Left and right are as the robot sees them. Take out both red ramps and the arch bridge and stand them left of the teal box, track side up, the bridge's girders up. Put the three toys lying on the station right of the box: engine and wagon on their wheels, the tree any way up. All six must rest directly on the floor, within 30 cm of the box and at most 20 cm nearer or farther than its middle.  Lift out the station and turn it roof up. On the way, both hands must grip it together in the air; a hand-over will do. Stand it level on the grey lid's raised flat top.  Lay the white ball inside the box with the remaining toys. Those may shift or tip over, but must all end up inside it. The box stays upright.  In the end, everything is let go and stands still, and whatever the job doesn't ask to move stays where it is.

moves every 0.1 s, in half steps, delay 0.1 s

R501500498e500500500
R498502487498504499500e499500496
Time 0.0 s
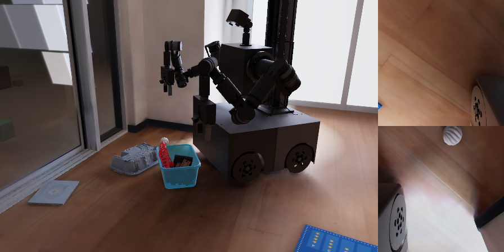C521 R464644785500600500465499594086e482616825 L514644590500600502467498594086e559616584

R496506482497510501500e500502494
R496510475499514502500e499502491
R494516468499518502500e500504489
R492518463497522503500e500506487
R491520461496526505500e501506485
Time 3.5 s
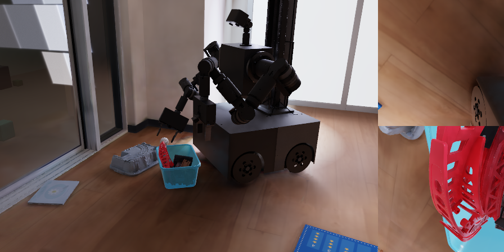C521 R462691700456583465588547501086e492629794 L514644590500600502467498594086e559616584

R505498493
R505498493
R505498493
R504498495
R501498496
hold
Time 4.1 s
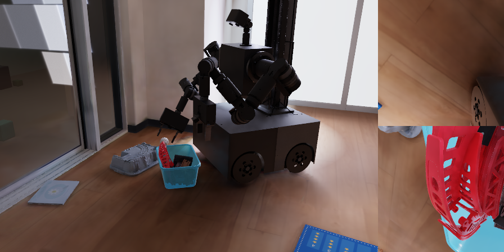C521 R463691699456583465588547502086e492629794 L514644590500600502467498594086e559616584

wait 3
R499510496499498497495
R496522492498496495495
R494526492499496496490
R497526490499498496490
R497526490498498495495
R497526490497496497500
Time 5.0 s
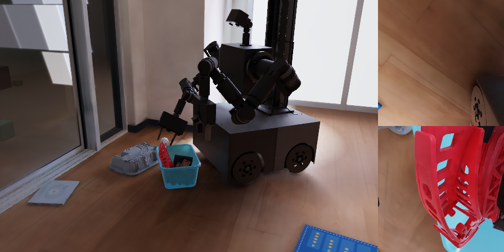C521 R461697696460584462590544502075e493629793 L514644590500600502467498594086e559616584

R495524490
R493524491501498498500
R494518492
R494516492
R493518491
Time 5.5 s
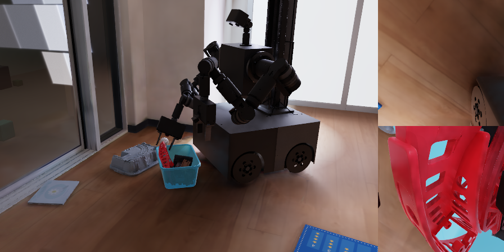C521 R460703694463584461591542504074e494630792 L514644590500600502467498594086e559616584

R495510496500500500495
R501502498500500500495
R500500500500500500490
R500500500500500500490
R500502500500500500490
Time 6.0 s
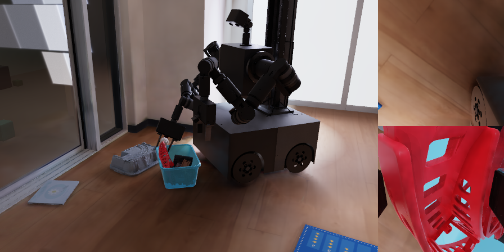C521 R459705693463584461591542504062e494630790 L514644590500600502467498594086e559616584

R500500500500500500490
R500500500500500500490
R500500500500500500490
R500500500500500500490
R500500500500500500495
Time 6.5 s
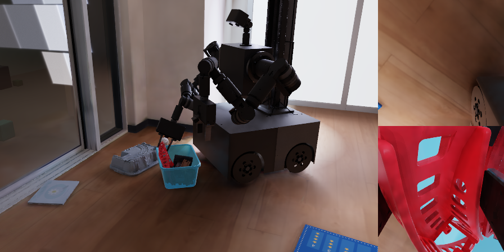C521 R459705693463584461591542504053e494630791 L514644590500600502467498594086e559616584

R500500500500500500495
R496478524500500500495
R492458548500500500505
R494436530
R492424512
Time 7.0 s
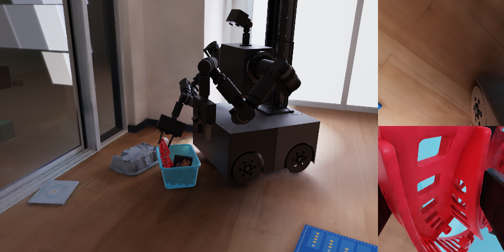C521 R459698700463585462591541504053e492629796 L514644590500600502467498594086e559616584

R499450497
R497488501
hold
hold
hold
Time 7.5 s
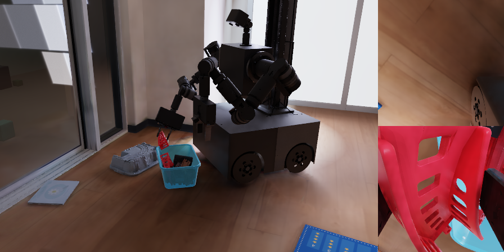C521 R458690698463584460591542504053e489626797 L514644590500600502467498594086e559616584

hold
R505496491498496499500e500502500
R521482469494486500500e504504501
R538464446485474501500e506508502
R554442426477462505500e509512505
R562422414471456509500e512516502
R568400410466454513500e515518501
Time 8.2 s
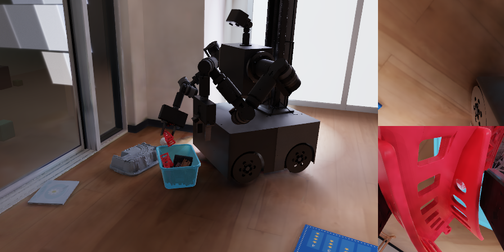C521 R467681686472577443586546520053e491628797 L514644590500600502467498594086e559616584

R565382417462456516500e515518501
R559372428461458520500e514518503
R552368442460464524500e514516503
R542372460462472525500e514516503
R530390475467480522500e512514502
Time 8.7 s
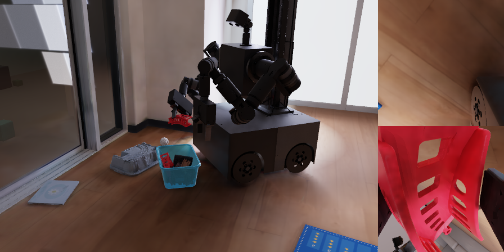C521 R485644665490544411562573529053e495633798 L514644590500600502467498594086e559616584

R522416485475486517500e510510501
R511450493486492510500e504506499
R503482497495498502500e502502501
hold
hold
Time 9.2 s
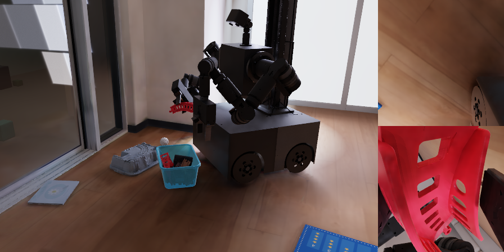C521 R487632663493532405553582523053e496635798 L514644590500600502467498594086e559616585

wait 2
L498502506504502499500e499500502
L496510524518508498500e495502507
L491516550534514495500e493504514
L485516573549518494500e488504521
L479508596565522497500e486506527
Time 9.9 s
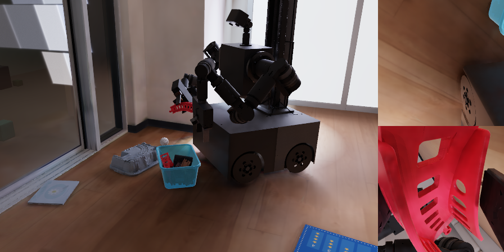C521 R487632663493531405553582523053e496635798 L512647600505597525476477594086e558617588

L475494614577524504500e485508531
L473474624584524508500e484508533
L471454623588520514500e484506534
L469436612587514518500e485508535
L469428593578510519500e487504531
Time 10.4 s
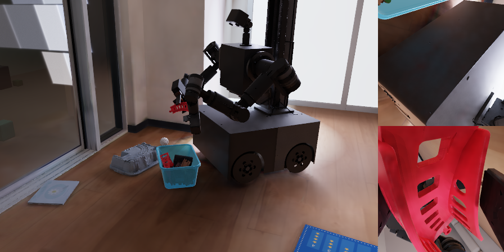C521 R487632663493531405553582523053e496635798 L506640629509559580496419559086e554619595

L473428571568506518500e488502528
L479442548550502514500e492504523
L487464525530500506500e497504514
L495486509512498502500e500502506
hold
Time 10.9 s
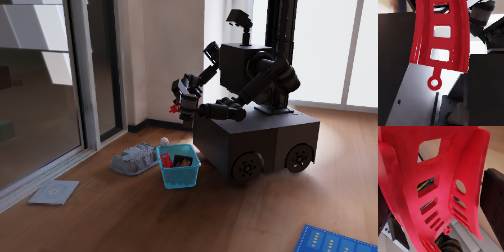C521 R487632663493531405553582523053e496635798 L500626643507516598509402515086e552620601

hold
hold
hold
L500504511500500500495
L502506520502500501495
L501506522504502501490
